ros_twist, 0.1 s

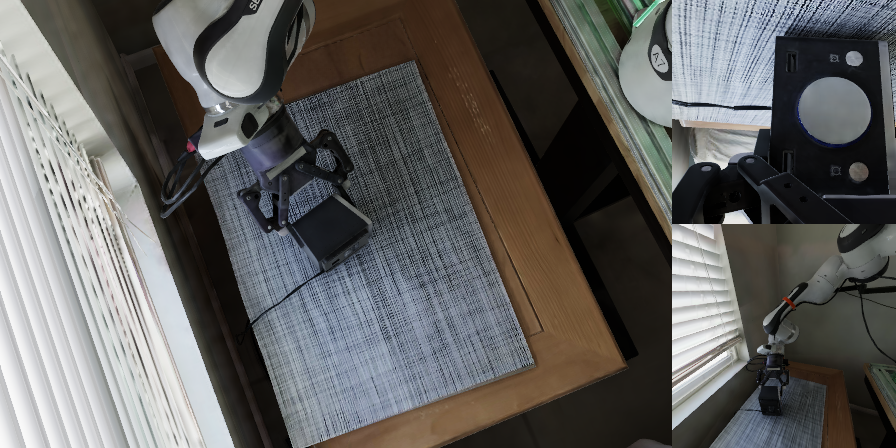R 467 -21 75, -20 79 -58, -97 -24 1, 75. Camera 590 267 1369, -10 -21 -97, -91 41 1

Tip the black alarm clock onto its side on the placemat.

twist: {linear: {x: 0.000, y: 0.000, z: 0.000}, angular: {x: 0.00, y: 0.00, z: 0.00}}
gripper: {position: 0.034}
